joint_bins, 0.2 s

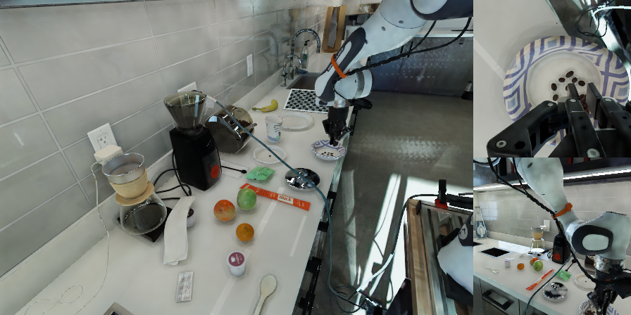R joints -25 27 -21 -120 16 143 -112, 393 -422 63, -2 1 -100, -81 58 2, 16. Camera 303 535 593, 43 -72 -54, -88 -47 -7

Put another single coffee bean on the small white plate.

124 132 131 129 130 130 125 46
